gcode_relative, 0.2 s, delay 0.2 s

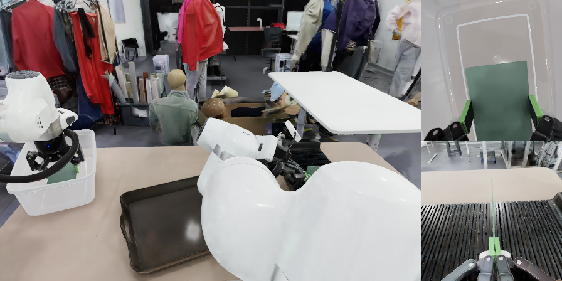R 495 -271 75, 0 -89 -46, -100 0 1, 2. L 599 476 41, 22 7 -97, 33 -94 1, 80. Camera -135 33 533, 89 -3 -46, -4 -100 0

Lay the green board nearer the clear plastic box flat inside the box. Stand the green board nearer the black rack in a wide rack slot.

T1 G91 G1 X-0.6 Y0.7 Z-0.1 A0.0 B0.0 C0.0 S0.3
T2 G91 G1 X0.4 Y-0.5 Z-8.0 A0.0 B0.0 C0.0 S40.2
